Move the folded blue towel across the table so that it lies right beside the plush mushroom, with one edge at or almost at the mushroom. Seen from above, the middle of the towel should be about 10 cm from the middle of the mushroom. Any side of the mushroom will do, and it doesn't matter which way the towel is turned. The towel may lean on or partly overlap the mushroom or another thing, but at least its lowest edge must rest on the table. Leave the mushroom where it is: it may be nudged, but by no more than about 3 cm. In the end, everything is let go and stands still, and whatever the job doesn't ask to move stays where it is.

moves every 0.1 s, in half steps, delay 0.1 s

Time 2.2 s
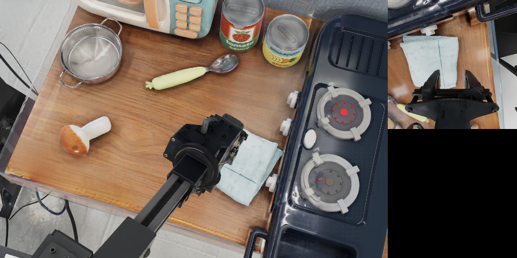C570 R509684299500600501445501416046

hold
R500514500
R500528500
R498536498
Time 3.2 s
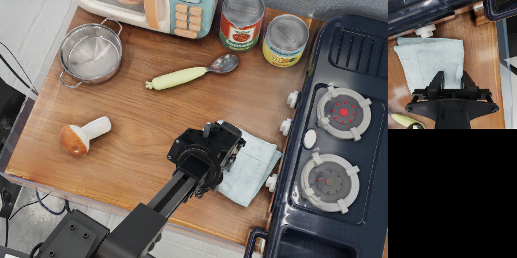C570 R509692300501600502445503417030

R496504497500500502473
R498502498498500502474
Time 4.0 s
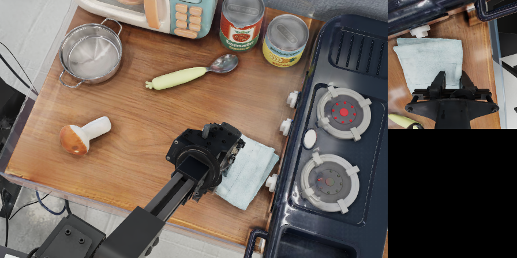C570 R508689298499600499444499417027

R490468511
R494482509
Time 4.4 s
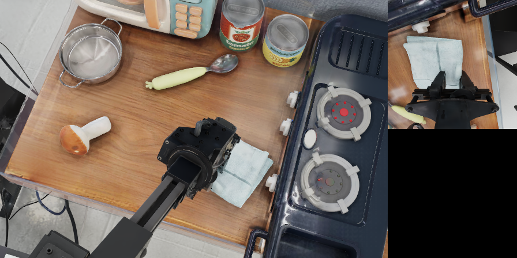C570 R506686298499600500444499417027

R499488504
R499488504
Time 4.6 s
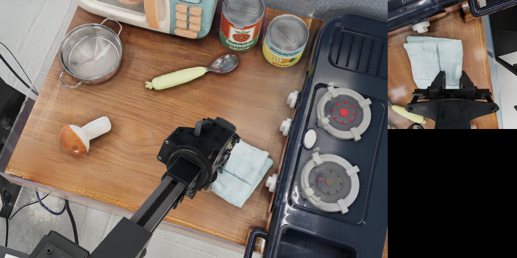C570 R506685298499600499444499417027

R499492504
R500496502
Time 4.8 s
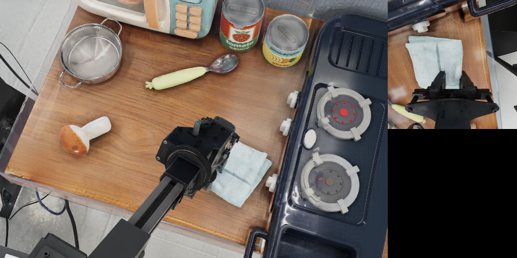C570 R506685298500600499444499417027

hold
hold
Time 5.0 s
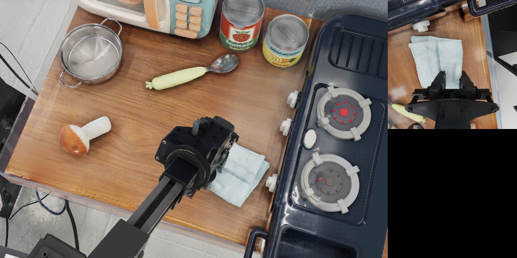C570 R506685298500600499444499417027

hold
R481498505500492500490
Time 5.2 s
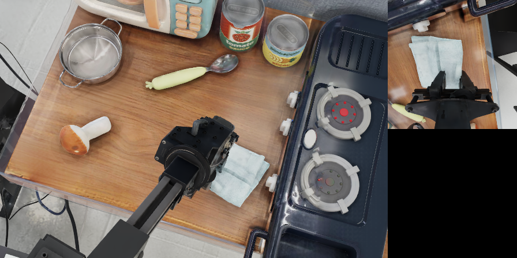C570 R506685298500600499444499417027

R462498510502484500490
R431500513500474502490
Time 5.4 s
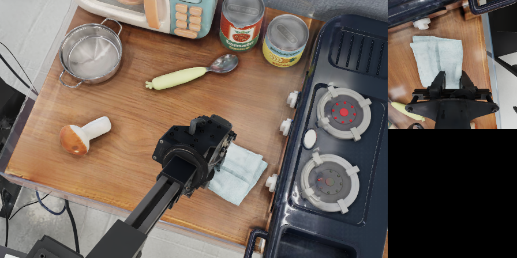C570 R504684299500600500446500416027

R414504517500468502490
R407518514500464500490
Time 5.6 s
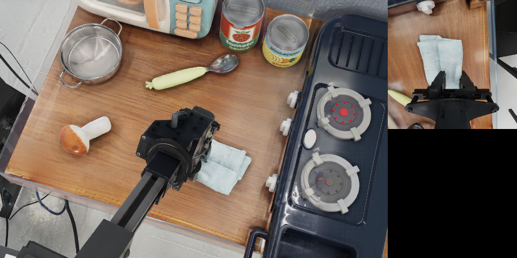C570 R499683301501600501454501411027

R407528512500464500490
R426536508500470502490
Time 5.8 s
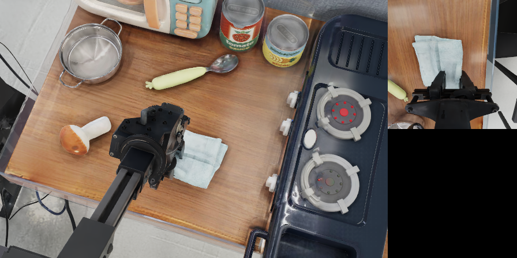C570 R490684303500600500464501407027

R445542503500476502490
R468538495498484502490
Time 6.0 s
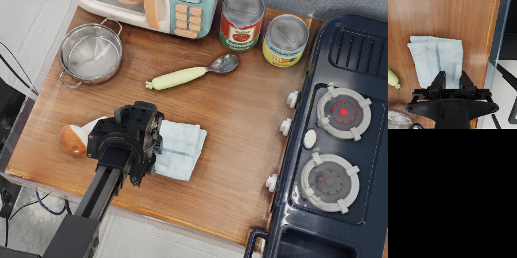C570 R484686304501600502473502404027

R479530495498488500490
R491518494498492500490
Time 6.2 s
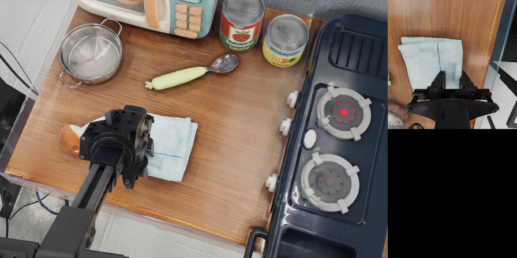C570 R481689304501600502477502403027

R495512495
R497508495
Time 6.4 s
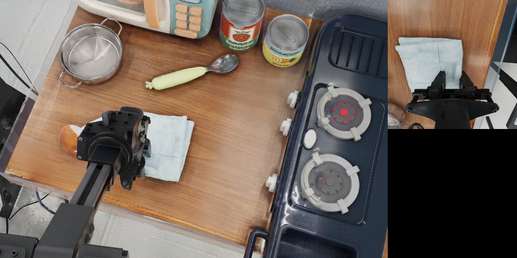C570 R481690304501600502478502402027

R499508496
R499508496
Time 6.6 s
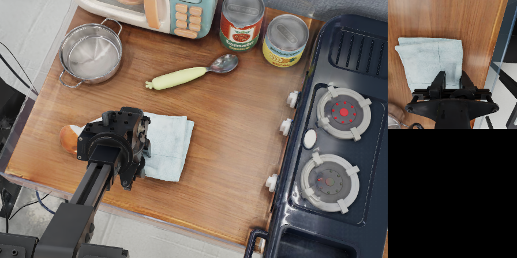C570 R481690304501600501478502402027

R499506496
R498506498
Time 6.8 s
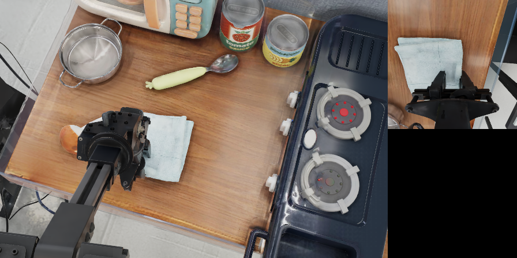C570 R480691304501600501479501402027

hold
hold
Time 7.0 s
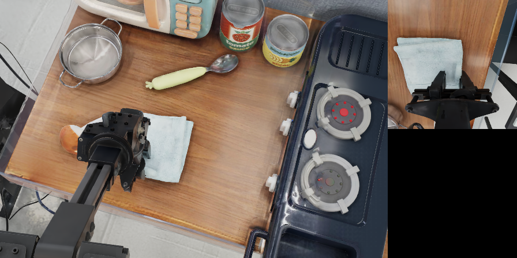C570 R480691304501600501479501402027

hold
hold
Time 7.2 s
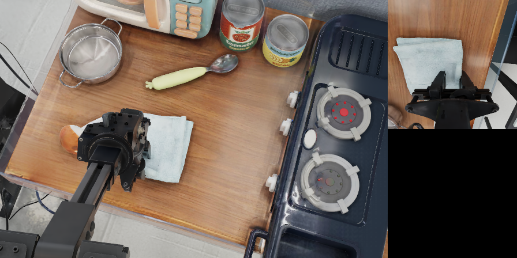C570 R480691304501600501480501402027

hold
R500498500500500500519
R500498500500500500519
R500492500500500500516
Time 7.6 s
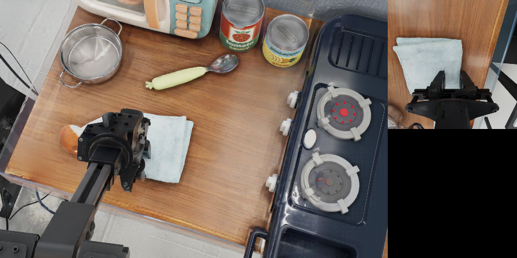C570 R480691304501600501480501402036

R500486500
R504460501
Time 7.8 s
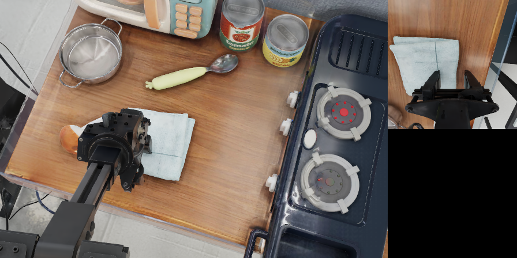C570 R480691304501600501480501402045

R512436504
R524420512
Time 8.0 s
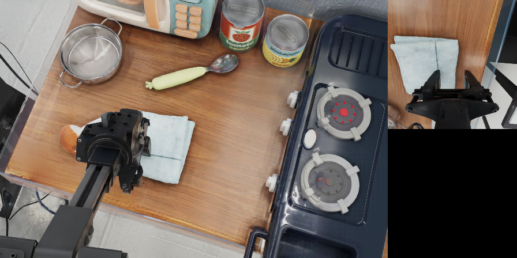C570 R480689302500600498480498402045

R533416519
R528446515506506501500
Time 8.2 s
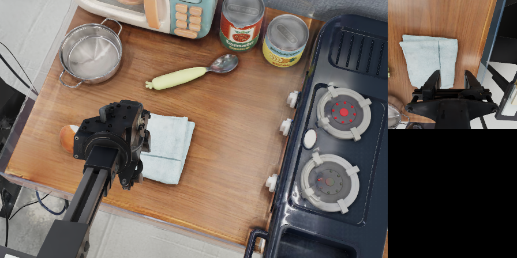C570 R481682303500600498482497402045

R515474508504506501500
R508490501
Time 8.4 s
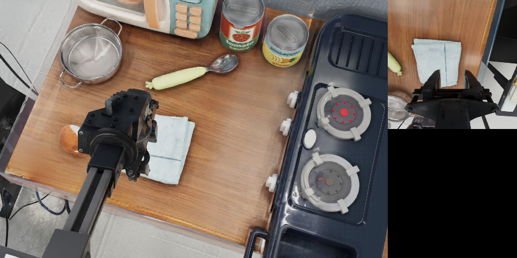C570 R483678304500600499481499402045

R506492501
R504492503
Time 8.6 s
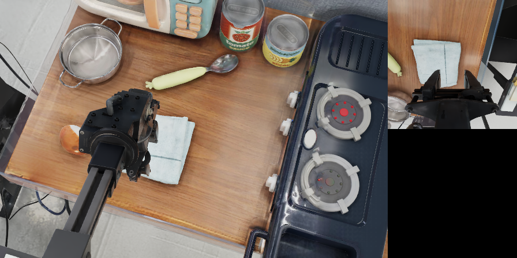C570 R484678304500600499481499402045

R506492503
R504494501
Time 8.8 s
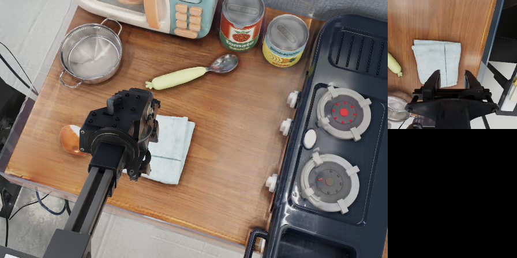C570 R484677304500600499480499402045

hold
hold
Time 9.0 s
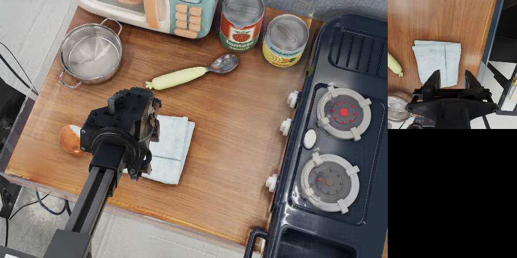C570 R484677304500600499480499402045

hold
hold
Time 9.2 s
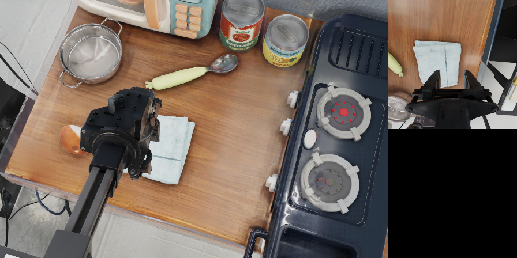C570 R484677304500600499480499402045

hold
hold
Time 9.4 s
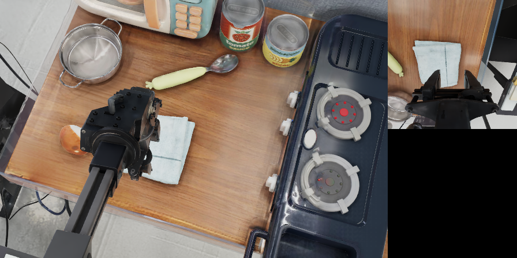C570 R484677304500600499480499402045

hold
hold
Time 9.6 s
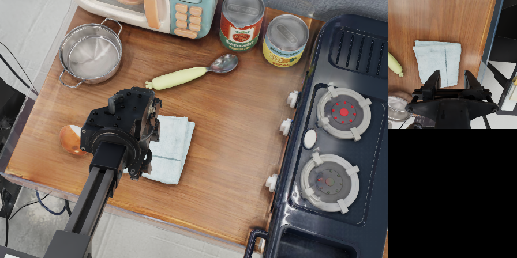C570 R484677304500600499480499402045

hold
hold
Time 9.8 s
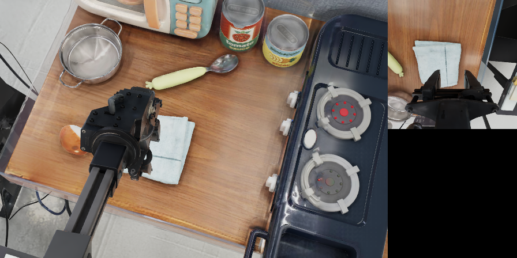C570 R484677304500600499480499402045

hold
hold
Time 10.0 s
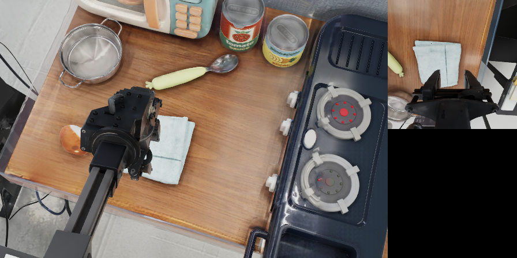C570 R484677304500600499480499402045

hold
hold
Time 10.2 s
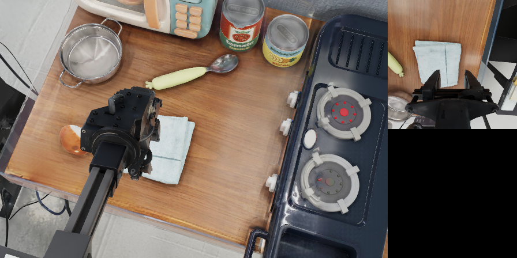C570 R484677304500600499480499402045

done
